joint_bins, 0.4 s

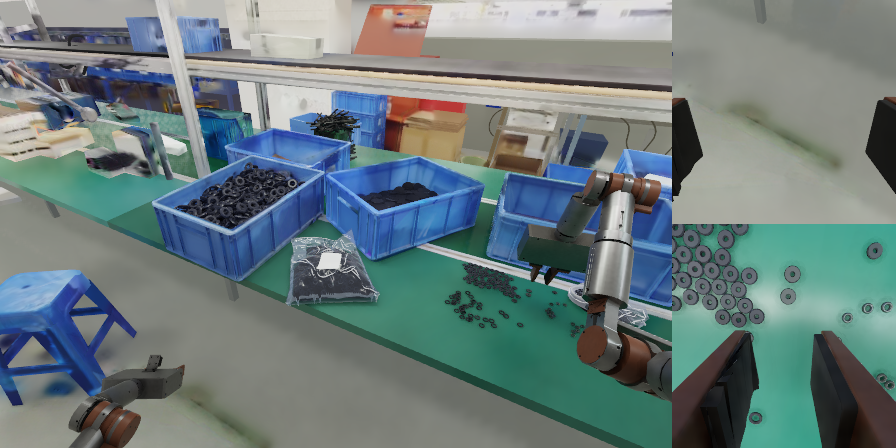R joints -42 76 123 -75 -15 111 -9, 764 -515 93, 18 -6 -98, -34 -94 0, 24. L joints -81 -90 91 -99 14 44 -21, 665 461 -161, 74 1 -67, 2 -100 0, 72. Torso joints 387. Base. Camera 144 2 633, 85 0 -53, 0 -100 0

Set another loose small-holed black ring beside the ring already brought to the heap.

done
